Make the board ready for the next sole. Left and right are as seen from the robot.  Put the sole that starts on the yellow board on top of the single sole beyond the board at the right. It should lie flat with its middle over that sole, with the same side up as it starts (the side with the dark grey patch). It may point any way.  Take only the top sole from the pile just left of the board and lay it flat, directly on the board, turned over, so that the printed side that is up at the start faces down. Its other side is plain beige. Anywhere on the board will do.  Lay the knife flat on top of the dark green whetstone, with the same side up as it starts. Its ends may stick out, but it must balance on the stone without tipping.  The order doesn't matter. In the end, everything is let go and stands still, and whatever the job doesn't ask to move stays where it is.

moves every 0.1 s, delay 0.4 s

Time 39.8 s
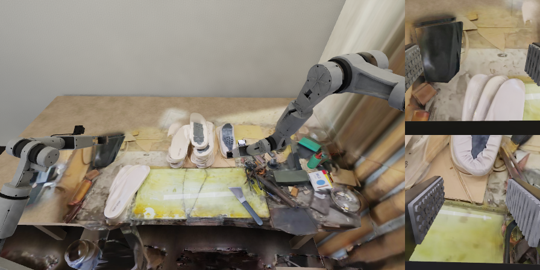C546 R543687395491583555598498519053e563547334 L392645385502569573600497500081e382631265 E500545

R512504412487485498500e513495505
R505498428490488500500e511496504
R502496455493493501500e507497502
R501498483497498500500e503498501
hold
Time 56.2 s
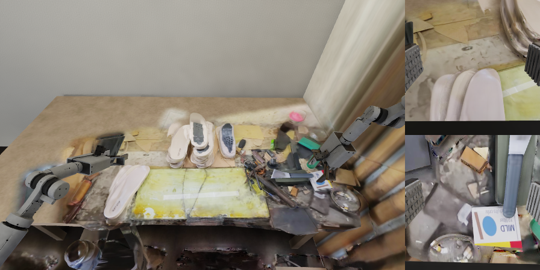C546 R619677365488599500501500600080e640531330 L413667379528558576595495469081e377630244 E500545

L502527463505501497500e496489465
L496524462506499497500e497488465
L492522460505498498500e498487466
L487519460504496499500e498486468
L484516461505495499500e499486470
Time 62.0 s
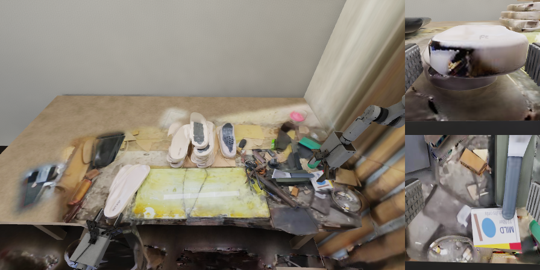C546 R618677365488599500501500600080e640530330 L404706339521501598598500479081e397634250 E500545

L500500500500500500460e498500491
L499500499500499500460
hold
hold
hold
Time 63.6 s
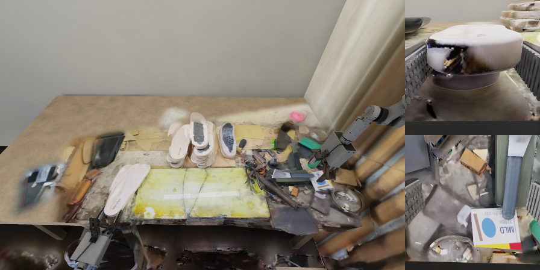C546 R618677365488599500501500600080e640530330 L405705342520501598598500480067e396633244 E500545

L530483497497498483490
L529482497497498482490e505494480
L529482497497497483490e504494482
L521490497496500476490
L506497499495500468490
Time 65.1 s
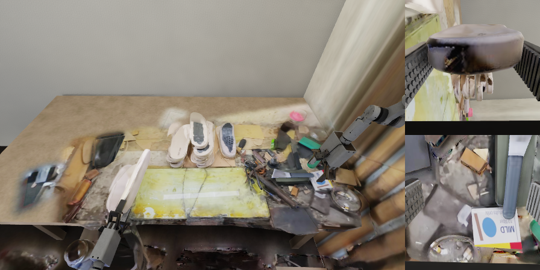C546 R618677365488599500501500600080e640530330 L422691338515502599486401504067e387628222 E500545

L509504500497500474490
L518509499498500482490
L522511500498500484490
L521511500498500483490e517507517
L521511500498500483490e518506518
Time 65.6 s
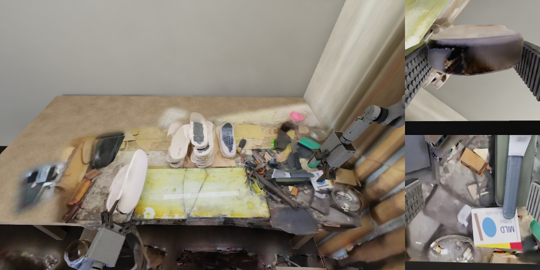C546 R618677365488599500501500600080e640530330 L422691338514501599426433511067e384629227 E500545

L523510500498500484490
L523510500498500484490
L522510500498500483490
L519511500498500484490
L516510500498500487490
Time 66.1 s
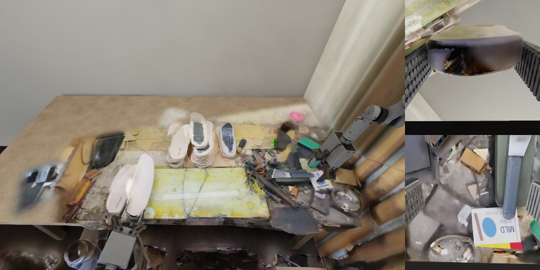C546 R618677365488599500501500600080e640530330 L432698337513502599409460513067e394631234 E500545

L513507501499500491490
L511506501500501493490
L508507501500502494490
L501509500500500495490
L502506500500500496490e508504510
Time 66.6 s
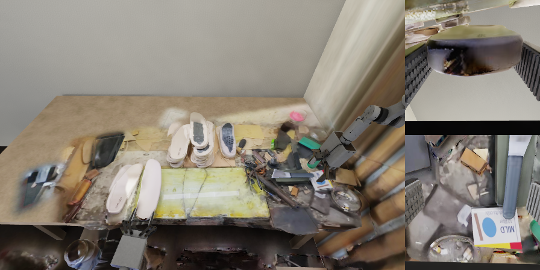C546 R618677365488599500501500600080e640530330 L440703337512502599402486512067e407633241 E500545

L501507500500500497490e507504510
R500498500 L505504501500502497490e510500508
R500497500 L505503502500501497490
R500498500 L503504501500500497490
L502503500e501505501
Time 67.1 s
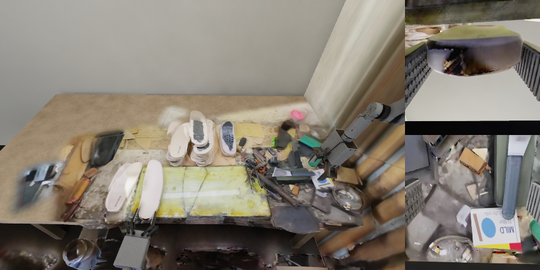C545 R617670369488599501500499600080e639524334 L440699339511502599401495511067e409629247 E500545

L501502500
hold
hold
hold
hold
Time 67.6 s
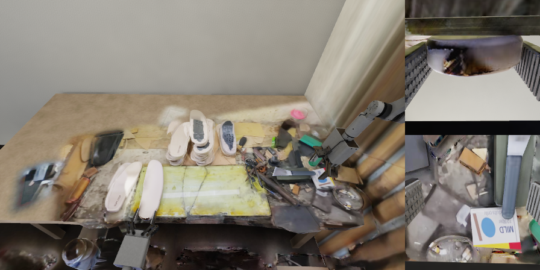C545 R617669370488599501500499600080e639523334 L440700339511502599401499511067e411629249 E500545

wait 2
L500503500
L500505500
L501505500
L500505500
L501504500
L501505500
L500507500
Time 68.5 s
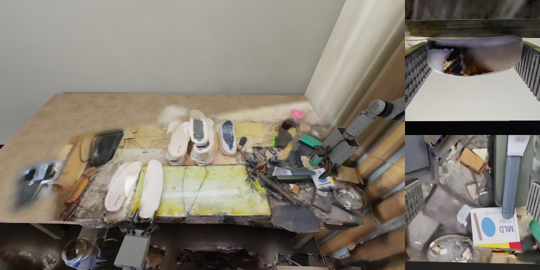C545 R617668370488599501500499600080e639522333 L440700339511501599401499511067e412629249 E500545

L501504500
L500500500
L500500500
L498502500
hold
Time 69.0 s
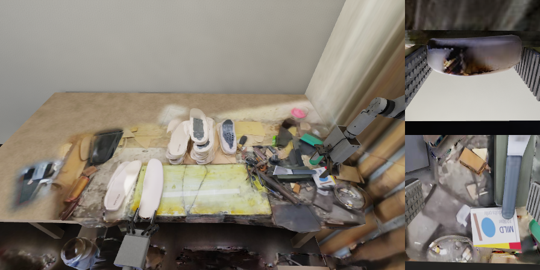C545 R621666369488599501501499600080e644520332 L445698341512500599401500512067e415628251 E500545

hold
L500500500500500499514
L500500500500500500514
L500500500500500500514
L500499500500500500509
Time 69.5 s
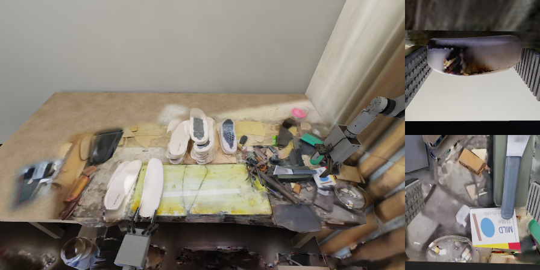C545 R621665369488599501501499600080e644519332 L445697341512500599401499512067e413628252 E500545

L499494492
L497490485
L495489483
L496488482
L496485480
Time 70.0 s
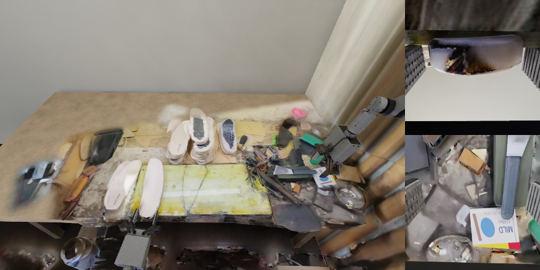C545 R622665369488599501501499600080e644519332 L447696340513500599401499513078e409628253 E500545

L495482478e473498499
L495480477e473497498
L497478477
L497487487
L498497497
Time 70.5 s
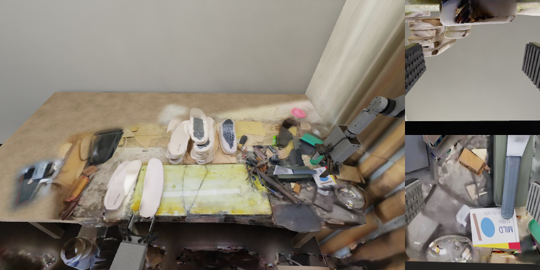C545 R622665369488599501501499600080e644519332 L445688330513500599401499513078e395628252 E500545

hold
hold
hold
hold
hold
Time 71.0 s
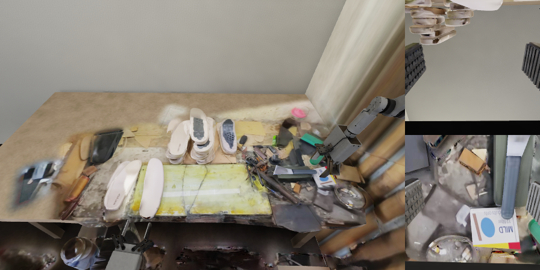C545 R622665369488599501501499600080e644519332 L444682323513500599401500513078e388627251 E500545

hold
hold
hold
hold
hold
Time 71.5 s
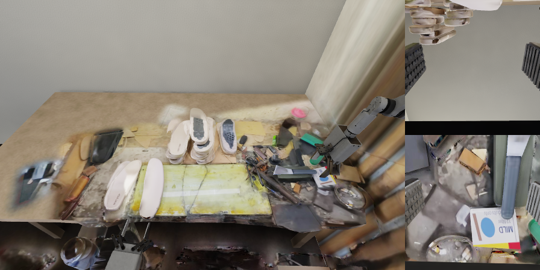C545 R622665369488599501501499600080e644519332 L444682324513500599401500513078e388627251 E500545

hold
hold
hold
hold
hold
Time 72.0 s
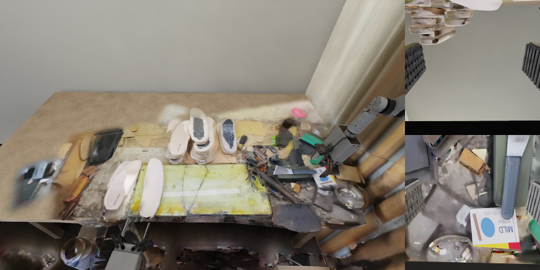C545 R622665369488599501501499600080e644519332 L444682324513500599401500513078e388627251 E500545

done
